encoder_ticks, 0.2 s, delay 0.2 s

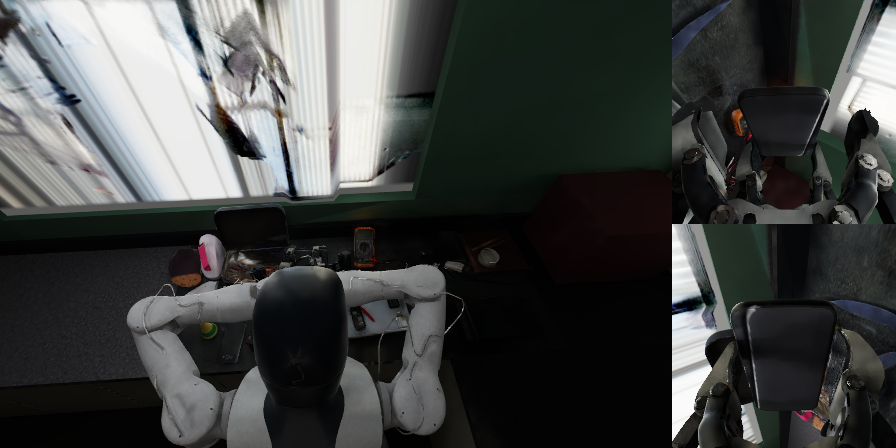R joints 19 -69 -14 -109 125 -6 -80, 521 -17 213, 87 1 -50, -50 -4 -87, 71. L joints -7 -49 4 -121 -116 -2 68, 509 68 218, 86 -18 -48, 49 3 87, 97. Camera -126 -67 1145, 65 -3 -76, -6 -100 -1
2268,1260,1885,811,3474,1977,1140,71,1966,1488,2096,670,734,2027,2819,97

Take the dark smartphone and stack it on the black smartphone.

2304,1250,1850,812,3503,1951,1161,31,1978,1442,2103,736,743,2026,2798,97
